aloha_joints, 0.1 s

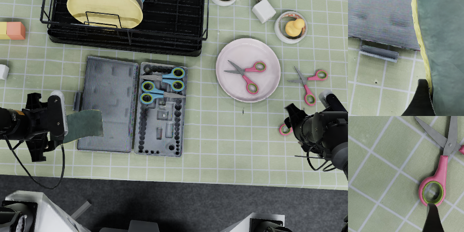R joints -6 93 -42 -14 38 56, 261 -366 65, 9 -14 -99, -79 -61 1, 46. L joints 1 79 -34 -29 48 96, 210 225 101, 6 -34 -94, -98 -21 1, 53. Camera 144 17 864, 16 -7 -98, 8 -99 9
[0.019, 1.376, -0.590, -0.514, 0.841, 1.671, 0.53, -0.108, 1.623, -0.738, -0.250, 0.667, 0.969, 0.46]

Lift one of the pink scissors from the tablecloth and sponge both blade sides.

[0.019, 1.376, -0.590, -0.514, 0.841, 1.671, 0.13, -0.067, 1.738, -0.739, -0.297, 0.567, 1.064, 0.47]
